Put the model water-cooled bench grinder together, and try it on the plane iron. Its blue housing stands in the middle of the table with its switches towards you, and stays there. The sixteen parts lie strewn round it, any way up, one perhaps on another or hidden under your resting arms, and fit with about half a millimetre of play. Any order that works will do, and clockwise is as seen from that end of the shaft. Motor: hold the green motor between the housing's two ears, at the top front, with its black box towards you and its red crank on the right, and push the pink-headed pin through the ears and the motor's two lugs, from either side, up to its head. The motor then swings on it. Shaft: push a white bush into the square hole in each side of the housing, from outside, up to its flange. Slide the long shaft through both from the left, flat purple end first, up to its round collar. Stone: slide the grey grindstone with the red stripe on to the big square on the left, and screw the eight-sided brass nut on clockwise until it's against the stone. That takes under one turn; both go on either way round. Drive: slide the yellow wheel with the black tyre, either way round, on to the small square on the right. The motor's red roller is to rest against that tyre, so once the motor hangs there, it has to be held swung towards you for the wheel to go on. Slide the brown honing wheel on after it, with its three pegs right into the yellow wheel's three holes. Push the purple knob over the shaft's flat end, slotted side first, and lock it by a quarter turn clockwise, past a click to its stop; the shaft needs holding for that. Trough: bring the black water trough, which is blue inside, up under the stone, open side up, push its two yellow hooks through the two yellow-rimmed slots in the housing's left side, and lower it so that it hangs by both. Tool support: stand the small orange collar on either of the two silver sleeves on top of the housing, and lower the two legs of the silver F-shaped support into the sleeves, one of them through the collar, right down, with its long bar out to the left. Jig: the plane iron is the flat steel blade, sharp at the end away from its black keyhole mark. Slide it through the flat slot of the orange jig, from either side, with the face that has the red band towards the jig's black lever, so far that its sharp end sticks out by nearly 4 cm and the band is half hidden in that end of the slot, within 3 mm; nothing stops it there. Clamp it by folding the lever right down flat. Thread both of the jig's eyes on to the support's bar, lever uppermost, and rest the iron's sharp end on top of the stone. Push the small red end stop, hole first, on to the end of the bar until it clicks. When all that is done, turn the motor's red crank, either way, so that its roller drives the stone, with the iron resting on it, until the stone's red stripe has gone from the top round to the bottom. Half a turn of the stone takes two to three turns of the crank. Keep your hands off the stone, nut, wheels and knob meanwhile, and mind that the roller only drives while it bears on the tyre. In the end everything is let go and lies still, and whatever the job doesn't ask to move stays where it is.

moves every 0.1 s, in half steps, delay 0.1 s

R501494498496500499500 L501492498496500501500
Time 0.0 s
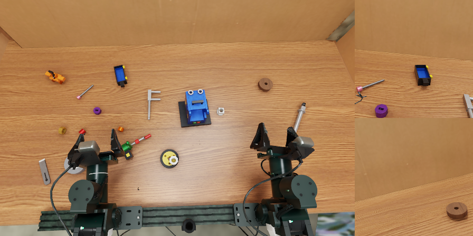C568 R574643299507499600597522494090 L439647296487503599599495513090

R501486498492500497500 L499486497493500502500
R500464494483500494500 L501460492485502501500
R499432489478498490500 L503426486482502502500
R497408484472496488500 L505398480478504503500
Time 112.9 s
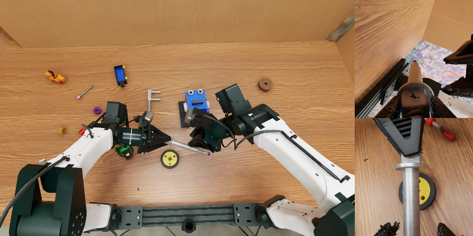C568 R510658292430571491522533592027 L494664293596527498527408527019

R501484498502498505500
R501486498
R500492500
R500494500
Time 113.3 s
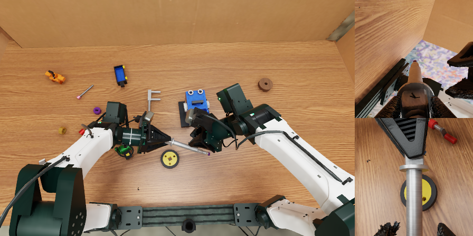C568 R510657292429570491520532592027 L494664293596527498527408527019

hold
hold
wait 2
R502498511503500499500 L492500506498498499490
R505496521506498496500 L483500511494494500490
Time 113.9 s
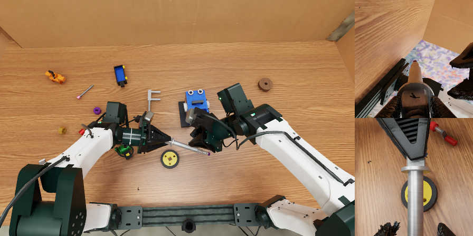C568 R510656292429570491520532593027 L494664293596527497527408527019

R513492549513494492506 L465496522487488500490
R518496570517490487506 L450492536482480498490
R518510559513492487500 L459490539492484497490
R524516559516488484500 L459484539493484496490
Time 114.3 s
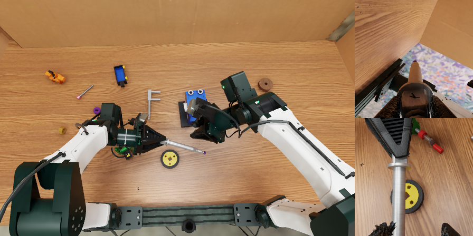C568 R512651299429571494518526595032 L489664294596528501525411538019

R533514564517486482500 L453480537487484494490
R536512580520484479500 L444480540484480492490
R544516583520482477507 L443478544488478492490
R549518580520478477507 L441476543489478490490
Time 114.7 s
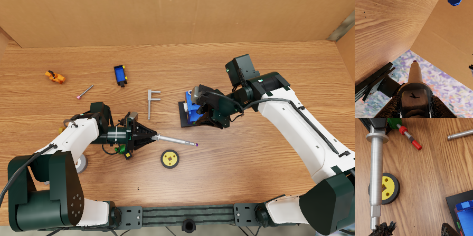C568 R516649310434575496514518597034 L481663297596527507520416551019

R553522580520478477500 L441474541487478489490
R559528575520474477500 L445486551491478489490
R562534572519472477500 L447496556491478489490
R559536563516474478500 L454502554489480490490
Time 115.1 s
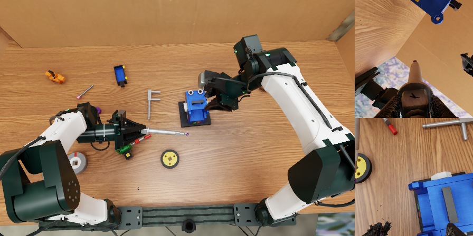C568 R524648322440580497506508600039 L473661303596524516511420560019

R552552552513476481506 L460516560487482489490
R545566541508478484506 L466530569487484489490
R541572533503482484500 L469538572485484488490
R531580521501486485500 L475540567481486487490
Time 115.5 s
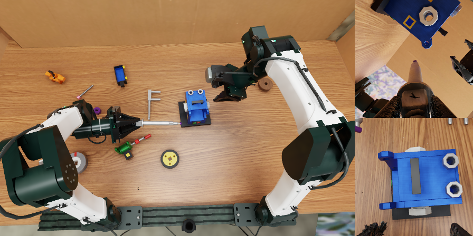C568 R531651331445584498496499600045 L468666311595523522504422562019

R521576512498490489500 L483534562481486487490
R516574503497494490500 L487530557481488487490
R516576497491496490500 L493518540479490487490
R513574492489498490500 L500516532479492487490
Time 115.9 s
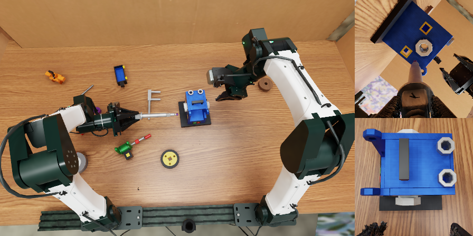C568 R534657333447585499491495599045 L465673320594522527499424564019

R511568491488500492500 L505512529483494488490
R510564489488500492500 L511512518481496487490
R510560489488500492500 L512514508479498487490
R510554491490500492500 L515512501479498488490
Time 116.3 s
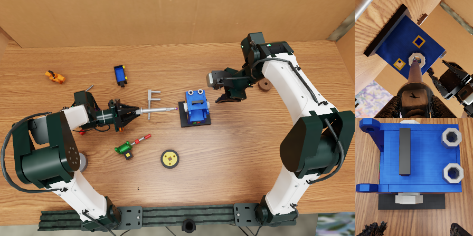C568 R534660333447585499490496599045 L465675325593521529497424565019

R510550491490500492500 L517508500482498490490
R510548491490500492500 L520506496484498490490
R510546491490500492500 L516500495484500490490
R510546491490502492500 L513494494484500490490
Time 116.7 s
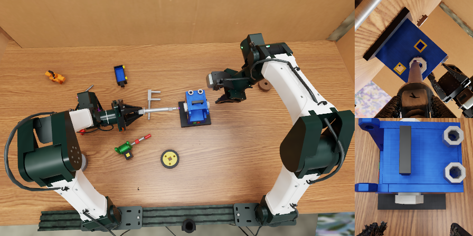C568 R534661333448585498490496599045 L467677326593520529495426567019

R509538492490502492500 L511492498490500492490
R506524496493500496500 L509492499494500494490
R503510499 L505490498493500496490
L503488499495500496490
